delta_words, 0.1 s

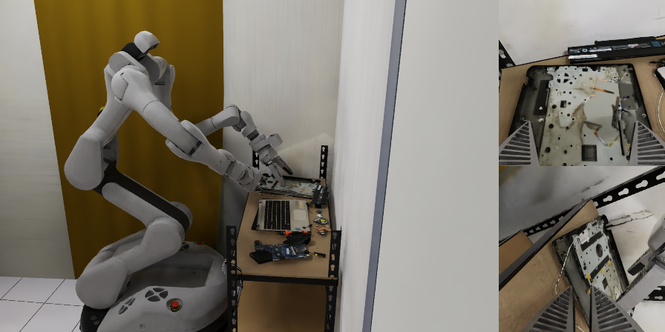R 57 798 1926, 40 55 73, 50 -80 33, 19. L 174 798 2021, 62 77 -18, -33 5 -94, 118. Camera 845, 0 34 94, 100 0 0

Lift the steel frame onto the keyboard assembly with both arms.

R left 1 down 2 away 15 tipnear 2 ccw 5 tipright 4 close 1 L right 1 up 1 tipaway 0
